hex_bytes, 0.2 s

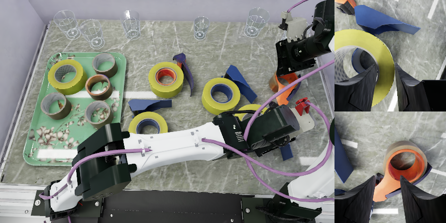R 376 621 415, -12 92 38, 96 1 29, 39. L 272 608 180, 72 64 27, 35 0 -94, 28. Camera 731, -1 92 40, 100 2 0

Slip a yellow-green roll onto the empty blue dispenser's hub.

8008008008008008008D07CE7FC826800800800E60
